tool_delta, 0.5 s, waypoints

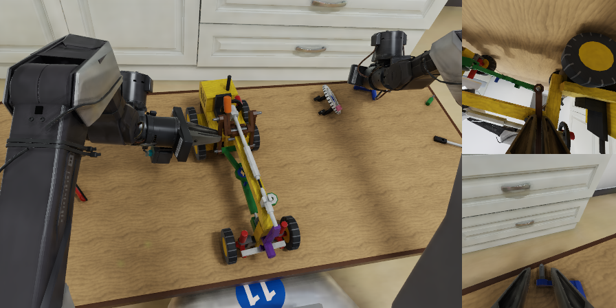R 431 664 743, 7 71 70, 99 4 -13, 27. L 34 581 451, 94 28 21, -28 22 93, 8. Camera 992, 10 81 57, 99 -12 0

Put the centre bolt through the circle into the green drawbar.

R496501522500499500501 L500500500500500500492
